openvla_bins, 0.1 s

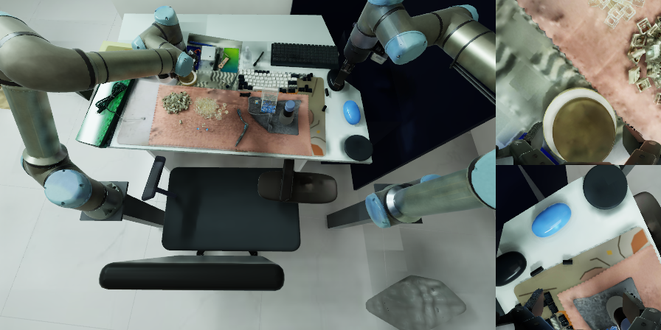R 338 -315 866, -1 33 94, -52 81 -29, 87. L -292 -425 1133, -1 33 94, -75 62 -22, 88. Camera 957, 0 -33 -94

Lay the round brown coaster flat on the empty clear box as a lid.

128 128 128 128 128 128 255 128 128 129 127 128 128 139
